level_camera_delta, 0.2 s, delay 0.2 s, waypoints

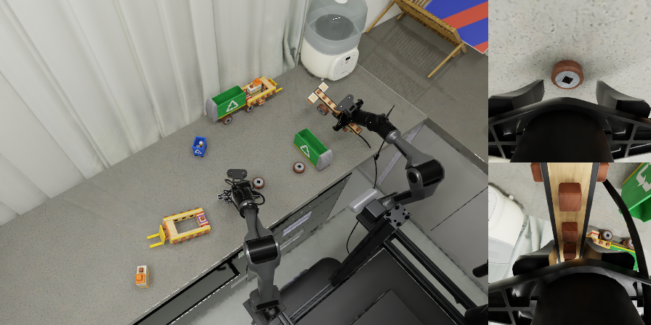R 391 1106 927, -46 60 66, -68 24 -69, 31. L -24 1251 604, -2 93 38, -100 -1 -3, 72. Camera 1302, 0 85 52, 100 0 0

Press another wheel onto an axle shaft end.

R500500501500500500469 L502518508501501499501
